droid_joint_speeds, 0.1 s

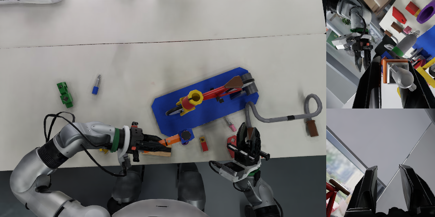R joints 17 -46 7 -16 -30 -28 -58, 227 -199 220, 72 15 67, -44 -65 62, 23. L joints -51 68 -43 -23 73 -47 21, 188 6 144, -9 -92 -38, 68 23 -70, 13. Camera 176 -7 862, 15 2 -99, 3 -100 -1

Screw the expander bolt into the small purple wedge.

[0.00, 0.00, 0.00, 0.00, 0.00, 0.00, 0.00, 0.70, 0.06, -0.04, -0.02, 0.01, 0.06, 0.03, 0.03, 1.00]
